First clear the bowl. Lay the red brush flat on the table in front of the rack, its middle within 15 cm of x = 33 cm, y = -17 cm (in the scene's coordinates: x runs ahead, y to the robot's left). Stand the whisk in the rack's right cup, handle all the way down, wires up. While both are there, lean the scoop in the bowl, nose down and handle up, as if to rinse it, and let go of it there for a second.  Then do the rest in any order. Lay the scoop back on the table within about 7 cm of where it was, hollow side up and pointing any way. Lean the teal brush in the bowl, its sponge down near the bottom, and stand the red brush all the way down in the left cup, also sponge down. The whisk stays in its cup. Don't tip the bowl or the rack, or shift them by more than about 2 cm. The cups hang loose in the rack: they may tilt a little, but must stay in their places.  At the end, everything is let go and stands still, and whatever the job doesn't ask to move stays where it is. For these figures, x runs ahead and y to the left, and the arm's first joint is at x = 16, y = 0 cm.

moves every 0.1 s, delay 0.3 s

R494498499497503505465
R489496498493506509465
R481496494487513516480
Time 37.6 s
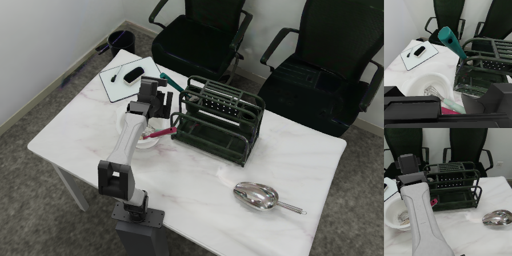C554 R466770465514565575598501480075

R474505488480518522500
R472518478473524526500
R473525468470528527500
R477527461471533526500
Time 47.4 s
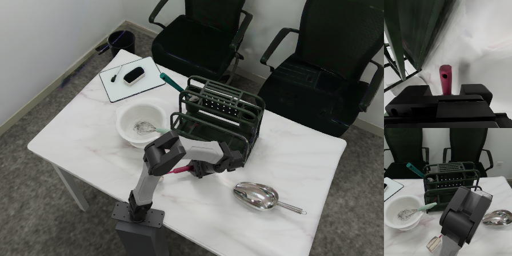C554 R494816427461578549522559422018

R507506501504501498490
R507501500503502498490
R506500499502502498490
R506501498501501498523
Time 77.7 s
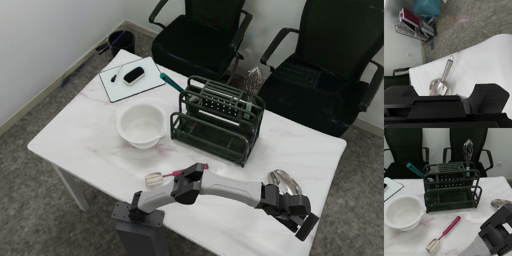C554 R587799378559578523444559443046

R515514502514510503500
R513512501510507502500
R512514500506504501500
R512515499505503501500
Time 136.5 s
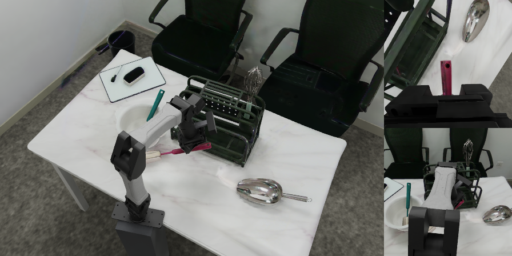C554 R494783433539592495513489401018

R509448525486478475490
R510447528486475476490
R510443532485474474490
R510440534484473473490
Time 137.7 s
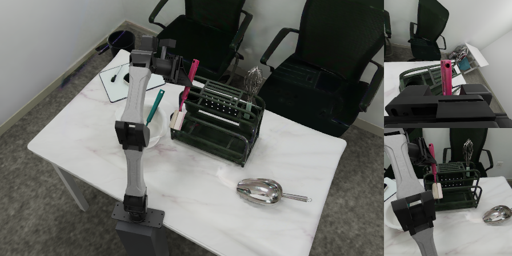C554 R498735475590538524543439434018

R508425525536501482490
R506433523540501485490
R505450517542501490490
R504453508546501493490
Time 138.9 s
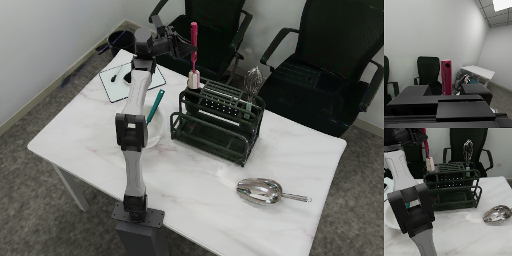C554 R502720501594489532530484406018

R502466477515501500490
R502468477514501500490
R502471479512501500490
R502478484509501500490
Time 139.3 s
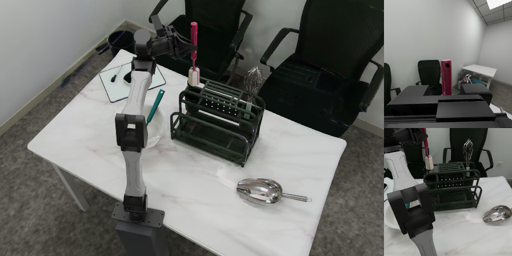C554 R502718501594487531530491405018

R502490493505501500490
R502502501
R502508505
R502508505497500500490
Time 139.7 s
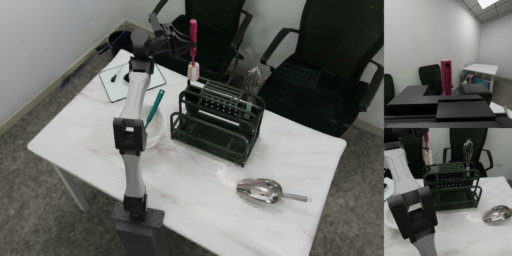C554 R501708494594482529530504405018

R502508505497500500490
R502508505497500500490
R502508505497500500490
R502508505497500500490
R501508505497500500490
R501508505497500500490
R500507505
R500505504
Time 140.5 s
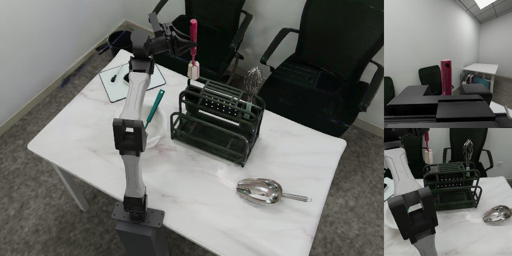C554 R501708494594482528529505405018

R500502502
hold
R500498499
R499498499
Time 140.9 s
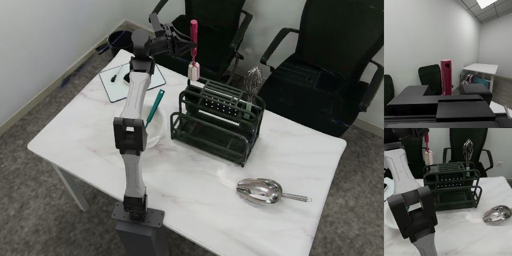C554 R502711496594483529529503404018

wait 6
R500511499
R500523499499500499490
R500534498
R499530494503500499490
R499516489509499498490
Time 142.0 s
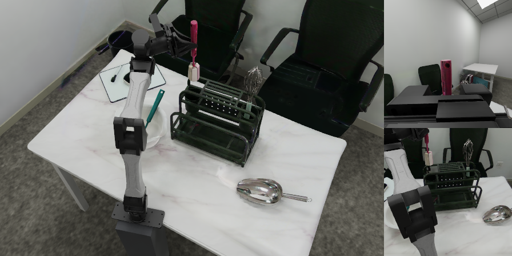C554 R502716497594484529529499404018

R498506486513499498490
R498501485515499498490
R498500487515499498490
R499502489514499499490
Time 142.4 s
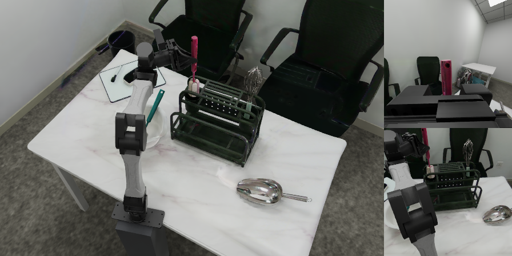C554 R502736499594488530529489405018

R500504490513499499490
R502504493511499501490
R505505496509499503490
R507502499508500505490
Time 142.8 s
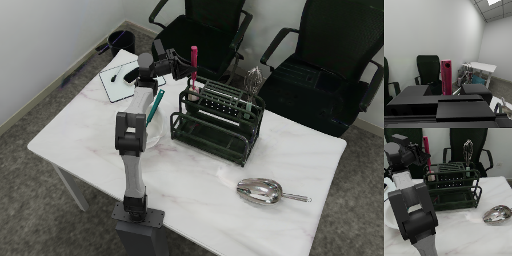C554 R502746497594487530529491405018

R509505501505500506490
R508508503501499507490
R507506505500499507490
R506504506501499507490
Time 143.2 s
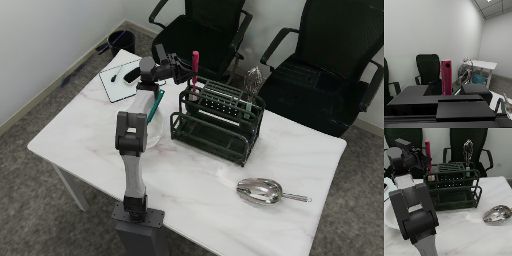C554 R504749497595489529529495404018

R506504507501498507490
R506507508500498506490
R506510509498498506490
R505510510498498506490
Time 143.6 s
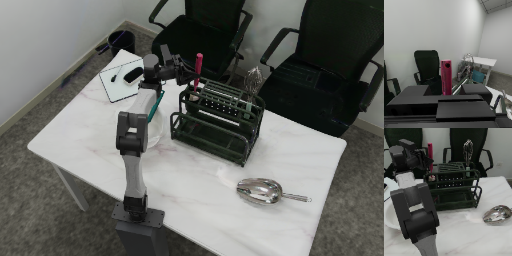C554 R506751497596496528528495404018

R505510511498497506490
R503507509499497504490
R502504507501497503490
R501501506502498502490
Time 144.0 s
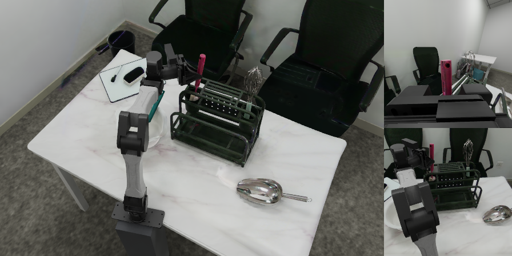C554 R507754498596501528528493404018

R501500506502498502490
R501499506502498501531
R501498506502498501531
R501498505502498501529
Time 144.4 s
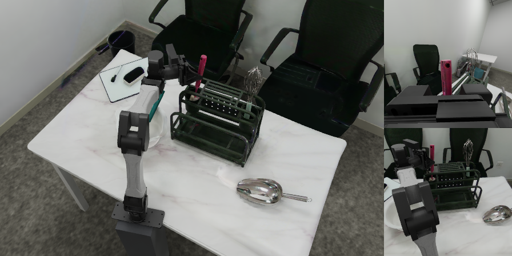C554 R508755498596503528528492404018

R500499504502499501507
R500501502
R500502501
R500502500
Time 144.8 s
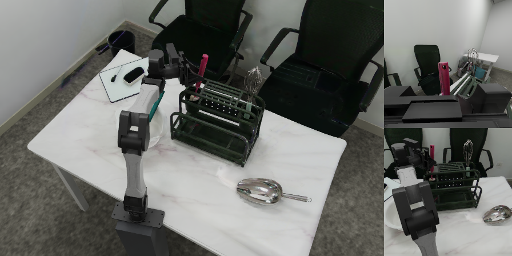C554 R508754500595503530530494405049

hold
hold
hold
hold
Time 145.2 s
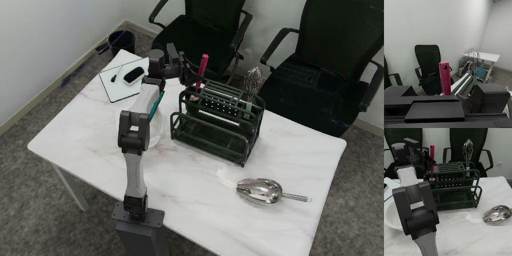C554 R508755500595504530530494405048

hold
R485495496
R471490491
R456484485
R442477480
R447473475
R460473471503504500500
R481480472502506500500
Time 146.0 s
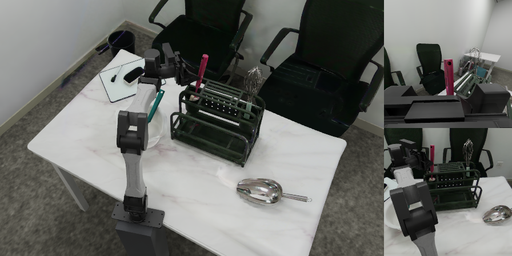C554 R498755501594505533533492406048

R492487477501506499500
R497490481501505499500
R496489484501503499500
R496489485501503499500
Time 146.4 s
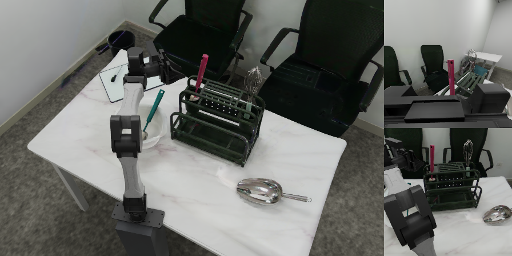C554 R489751498594505533533493406048

R496489485501503499500
R496490487
R496492491
R498496495
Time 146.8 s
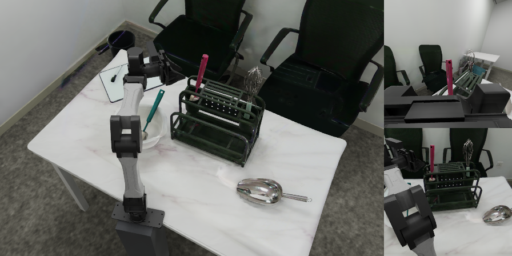C554 R489750496595504531531493405048

hold
R500504501
R500503502
R500502502
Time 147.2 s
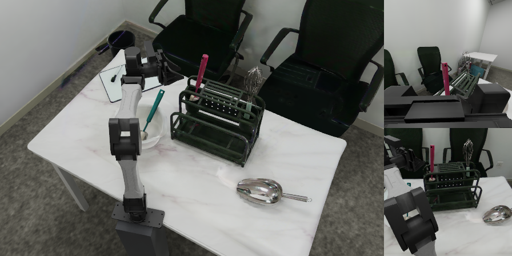C554 R488747494596503529530495405048

R500502502
R500502502
R500502502
R500502502
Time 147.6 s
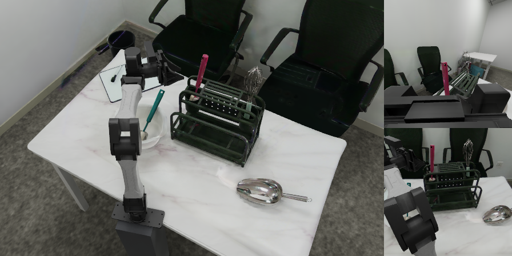C554 R488747494596503529530494405048

R500502502
R500502502
R500502502
R500502502
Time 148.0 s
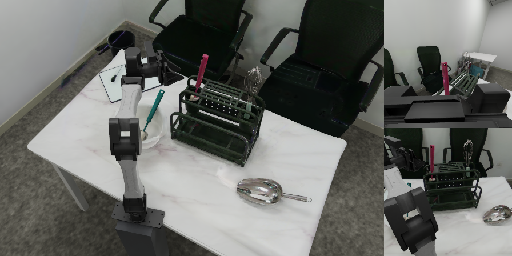C554 R488747494596503529530494405048

R500502502
R500502502
R500502502
R500502502
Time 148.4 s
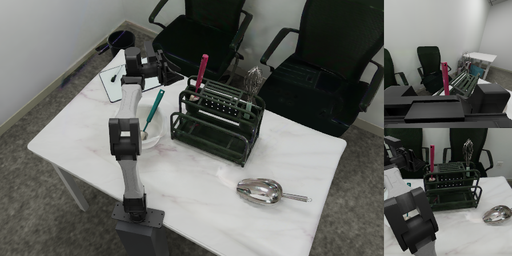C554 R488747494596503529530494405048

R500502502
R500502501
R500502502
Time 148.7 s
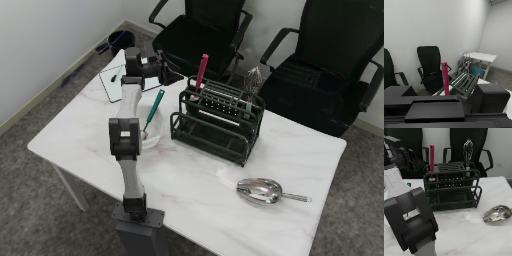C554 R488747494596503529530494405048

R500502501
done
